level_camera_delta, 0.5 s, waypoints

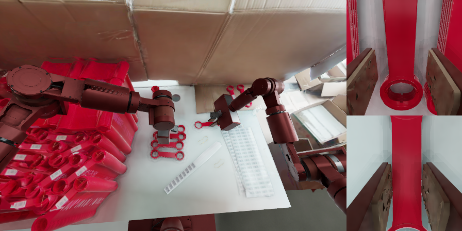R 194 663 316, -38 92 -4, -10 0 100, 19. L -30 645 250, 0 100 -1, -5 -1 -100, 33. Base. Head 0 62. Camera 688, 1 88 47, 100 -1 0

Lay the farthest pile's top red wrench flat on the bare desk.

R500506499500501499481 L499511501500500500493 B500500500
